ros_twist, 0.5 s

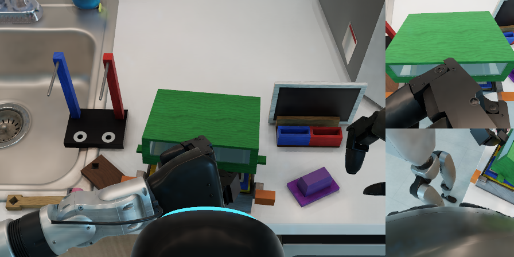R 257 -196 148, -30 59 -75, 90 44 -2, 26, tips -43 66 121, -38 99 115, -61 44 48. L 283 15 113, 63 -3 -77, -9 -100 -4, 23, tips 38 72 122, 39 99 116, 60 45 48. Camera -114 -2 757, 59 3 -81, 4 -100 -2

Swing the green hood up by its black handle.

right_twist: {linear: {x: 0.000, y: 0.000, z: 0.000}, angular: {x: 0.00, y: 0.00, z: 0.00}}
right_gripper: {position: 0.032}
right_thumb: {thumb_x: 0.000, thumb_y: 0.000, thumb_z: 0.000}
right_index: {index_x: 0.000, index_y: 0.000, index_z: 0.000}
right_middle: {middle_x: 0.000, middle_y: 0.000, middle_z: 0.000}
left_twist: {linear: {x: 0.112, y: -0.010, z: 0.112}, angular: {x: 0.01, y: 0.12, z: 0.00}}
left_gripper: {position: 0.006}
left_thumb: {thumb_x: 0.001, thumb_y: -0.007, thumb_z: 0.002}
left_index: {index_x: -0.002, index_y: -0.005, index_z: -0.001}
left_middle: {middle_x: 0.000, middle_y: 0.000, middle_z: 0.000}
